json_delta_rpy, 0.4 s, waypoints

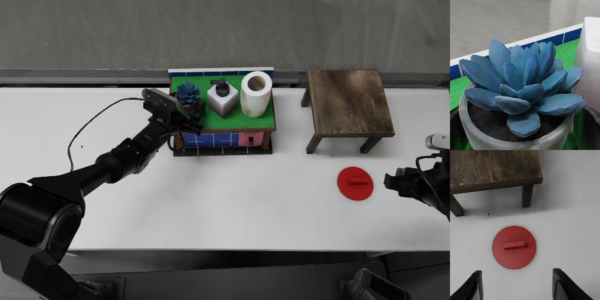R 202 -358 283, 59 -10 -80, -17 -99 0, 45. L 452 88 171, 82 -47 -32, -50 -87 0, 71. Camera 3 5 849, 42 -1 -91, -2 -100 0

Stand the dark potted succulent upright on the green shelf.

{"right": {"position": {"x": -0.1, "y": -0.1, "z": -0.1}, "rotation": {"roll": -0.1, "pitch": 0.1, "yaw": 0.0}, "grip": 0.47}, "left": {"position": {"x": -31.8, "y": 23.4, "z": 18.7}, "rotation": {"roll": 0.3, "pitch": -0.2, "yaw": 0.7}, "grip": 0.75}}
